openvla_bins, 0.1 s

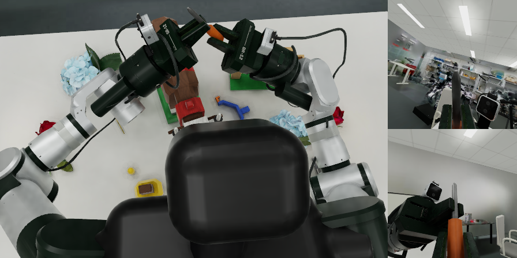R 45 -196 821, -86 -34 -37, 30 -94 16, 18. L 13 -205 785, 77 -56 -32, 34 77 -54, 9. Camera 1192, 0 -22 -98

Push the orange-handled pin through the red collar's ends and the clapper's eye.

128 128 128 128 128 128 0 128 128 128 128 128 128 125
